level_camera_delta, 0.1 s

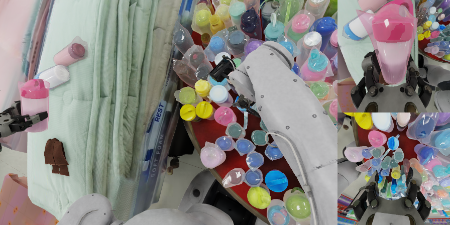R -45 670 163, -15 99 5, 72 7 69, 80. L -641 391 116, 14 83 54, 95 4 -31, 67. Camera 977, -43 88 18, 90 44 0

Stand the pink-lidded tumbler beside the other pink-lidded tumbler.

R487466501502505510507 L523498508507511499480
